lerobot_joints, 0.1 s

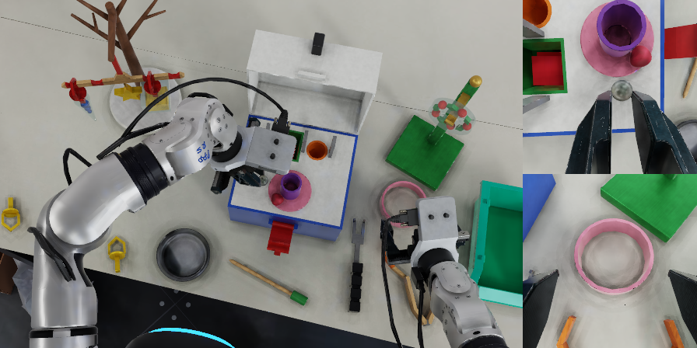R joints -44 -85 61 -3 86 9 -3, 331 -238 50, 72 22 -66, 29 -96 -1, 79. L joints -106 34 -88 32 -45 33 -63, 333 0 122, -5 -41 -91, -100 7 3, 14. Camera 74 -52 946, 30 6 -95, 18 -98 0
{"right_j1.pos": -44.4, "right_j2.pos": -84.8, "right_j3.pos": 60.7, "right_j4.pos": -3.1, "right_j5.pos": 86.4, "right_j6.pos": 9.3, "right_j7.pos": -2.6, "right_grip.pos": 97, "left_j1.pos": -106.4, "left_j2.pos": 34.2, "left_j3.pos": -88.2, "left_j4.pos": 31.8, "left_j5.pos": -44.8, "left_j6.pos": 32.6, "left_j7.pos": -63.4, "left_grip.pos": 17}

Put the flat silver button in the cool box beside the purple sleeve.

{"right_j1.pos": -44.4, "right_j2.pos": -84.8, "right_j3.pos": 60.7, "right_j4.pos": -3.1, "right_j5.pos": 86.4, "right_j6.pos": 9.3, "right_j7.pos": -2.6, "right_grip.pos": 98, "left_j1.pos": -106.6, "left_j2.pos": 30.8, "left_j3.pos": -88.4, "left_j4.pos": 38.2, "left_j5.pos": -43.2, "left_j6.pos": 28.5, "left_j7.pos": -65.7, "left_grip.pos": 0}
